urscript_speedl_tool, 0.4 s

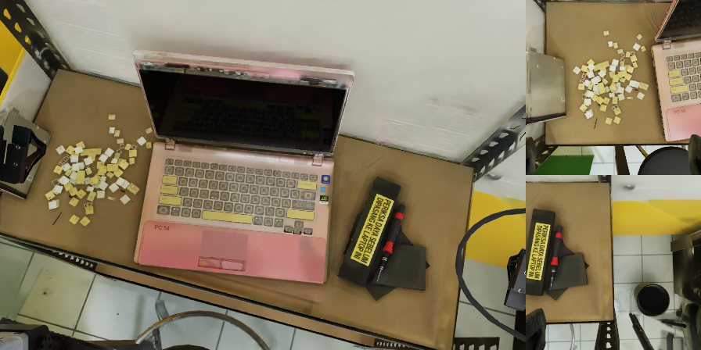R 349 584 71, 14 88 45, 97 -2 -25, 98. L -342 590 246, 12 90 43, 97 -1 -24, 98. Camera 895, 0 95 32, 100 0 0

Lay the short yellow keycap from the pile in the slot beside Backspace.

speedl(in_tool([0.000, 0.000, 0.000, 0.00, 0.00, 0.00]), a=5) # right
rq_move(0) # right
speedl(in_tool([-0.026, -0.002, 0.082, -0.12, -0.05, 0.49]), a=5) # left
rq_move(36) # left
